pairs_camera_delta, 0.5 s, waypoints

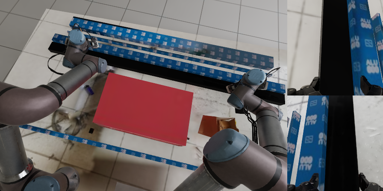R 618 -47 964, 37 12 92, -24 97 -3, 77. L -405 -299 1052, -23 -3 97, 25 -97 3, 78. Camera 938, 0 -33 -94

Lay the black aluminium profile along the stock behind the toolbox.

R: position x=-3 y=+4 z=-13 rotation rx=-0.1 ry=-0.1 rz=+0.1 grip=-1 | L: position x=-6 y=+3 z=-14 rotation rx=+0.0 ry=-0.1 rz=-0.1 grip=-1
